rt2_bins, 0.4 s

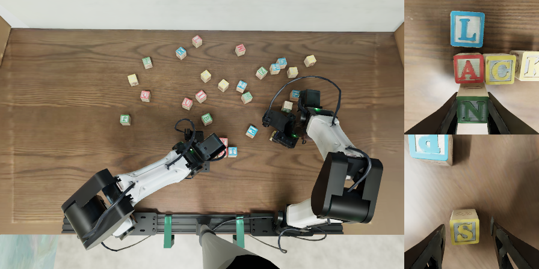R 304 -261 37, 14 18 -97, 88 -47 4, 49. L 205 33 40, 22 -2 -98, -1 -100 1, 29. Camera 29 18 909, 30 -1 -95, 1 -100 1

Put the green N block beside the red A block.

0 129 128 122 128 131 128 130 129 127 122 130 129 130 211
